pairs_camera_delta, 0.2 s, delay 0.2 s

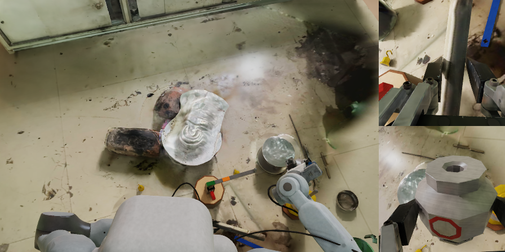R 436 172 1222, 40 -6 91, 54 82 -18, 78. L 120 416 1290, 75 9 66, -6 100 -6, 27. Camera 1476, 2 -45 -89

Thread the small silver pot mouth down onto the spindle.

R: position x=+54 y=+38 z=-42 rotation rx=+8.4 ry=+22.8 rz=-13.2 grip=-41 | L: position x=-26 y=+14 z=+63 rotation rx=-18.2 ry=-17.3 rz=-9.1 grip=-27
